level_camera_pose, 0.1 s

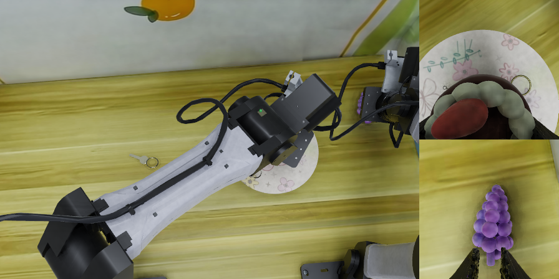R 348 763 379, 6 87 48, 99 0 -12, 19. L 125 675 273, 22 90 38, 86 0 -51, 53. Camera 834, 0 93 36, 100 0 0
R587691345506587548599500488019 L531669318522590538586500449053

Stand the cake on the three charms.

L530673317521591535585500448047
